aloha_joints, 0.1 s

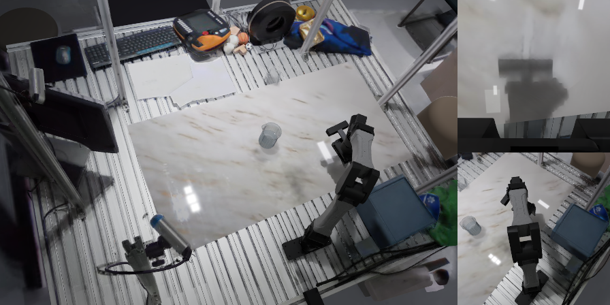R joints -40 110 92 -65 10 -46, 234 -278 109, -2 -20 -98, 9 -98 20, 28. Camera -87 587 1399, 36 -27 -89, -35 -93 14
[-0.706, 1.923, 1.598, -1.131, 0.168, -0.806, 0.37]

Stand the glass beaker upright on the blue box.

[-0.539, 1.861, 1.623, -1.124, 0.043, -0.522, 0.44]
